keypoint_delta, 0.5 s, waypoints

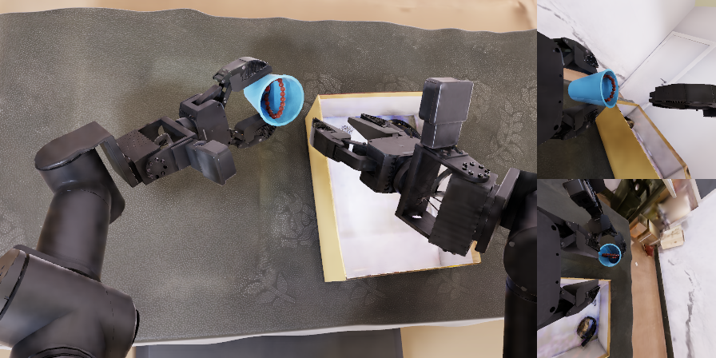R 220 645 265, -34 68 66, 94 24 24, 53. L 142 723 348, 82 13 56, 32 71 -63, 63. Camera 856, 17 95 26, 98 -18 0

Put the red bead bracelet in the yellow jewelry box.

R438505518506506497497511487 L501500500496490508503507493
